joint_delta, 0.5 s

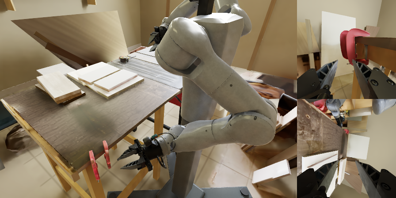R joints 48 -55 -83 -98 -37 -43 -66, 366 -80 212, -13 94 -33, -10 32 94, 43. L joints -32 99 91 -105 2 -43 62, 82 389 -68, 36 93 -7, 93 -36 3, 38. Camera -249 600 475, 56 -61 -55, -74 -68 0

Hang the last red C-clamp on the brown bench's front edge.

R500500500500500500500501 L593466527430448504468501
